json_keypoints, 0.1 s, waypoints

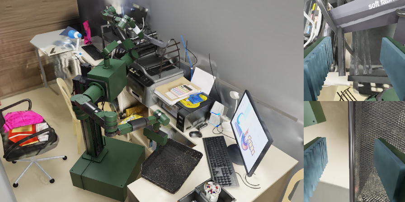R 452 -286 115, -8 2 -100, 96 -27 -8, 43. L 68 451 564, 4 72 -69, 78 -46 -43, 46. Camera 872 -1473 1341, -28 78 -56, 94 34 0
{"right": {"points": [462.0, -287.8, 234.9, 422.0, -277.2, 117.9, 482.8, -294.1, 112.7]}, "left": {"points": [63.1, 364.2, 647.2, 94.1, 435.7, 550.2, 42.9, 465.7, 578.2]}}

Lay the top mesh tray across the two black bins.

{"right": {"points": [462.1, -287.5, 234.5, 421.8, -276.7, 117.5, 483.4, -293.9, 112.3]}, "left": {"points": [132.8, 302.2, 609.9, 135.9, 393.9, 525.8, 105.3, 419.5, 578.6]}}
